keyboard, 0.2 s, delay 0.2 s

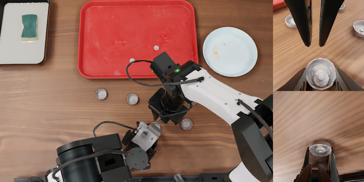R 64 859 179, -29 92 -27, 76 4 -65, 9. L 48 901 153, 55 47 69, 78 1 -63, 35. Camera 913, 0 95 30, 100 0 0

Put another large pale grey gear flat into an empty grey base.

R> d1 r3 w21 i2 q1 l1 z21 L> d1 s1 z30
